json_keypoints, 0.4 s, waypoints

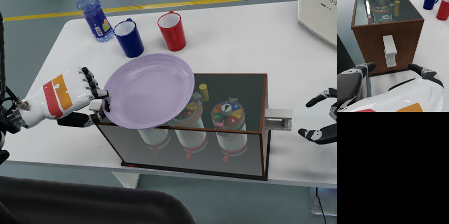R 375 -257 154, 18 85 -50, 98 -21 0, 55, tips -7 93 205, -9 171 212, -16 119 145, -37 124 145, -55 128 144. L 341 127 212, 31 -47 -83, 46 -69 56, 3, tips -16 131 181, -10 164 179, 1 134 131, 21 141 129, 39 150 128. Camera -16 -215 715, 54 32 -77, 21 -95 -25
{"right": {"points": [352.8, -358.5, 214.0, 337.8, -248.8, 154.3, 411.2, -264.5, 154.3], "thumb": [-7.2, 93.0, 205.1], "index": [-8.9, 170.6, 211.5], "middle": [-16.1, 119.1, 144.7], "ring": [-36.6, 123.6, 145.0], "little": [-55.0, 128.3, 144.3]}, "left": {"points": [303.4, 183.3, 311.2, 345.9, 119.5, 218.1, 335.2, 135.4, 205.2], "thumb": [-16.4, 131.5, 181.1], "index": [-10.1, 164.0, 179.2], "middle": [1.2, 134.1, 131.1], "ring": [20.7, 140.9, 129.2], "little": [38.5, 149.9, 128.3]}}

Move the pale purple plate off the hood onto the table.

{"right": {"points": [352.9, -358.5, 214.0, 339.6, -249.2, 154.3, 409.6, -264.2, 154.3], "thumb": [-7.1, 92.2, 205.1], "index": [-8.9, 171.4, 211.6]}, "left": {"points": [303.6, 186.7, 331.9, 345.1, 124.1, 237.7, 335.7, 137.8, 226.6], "index": [-10.1, 164.8, 179.7]}}
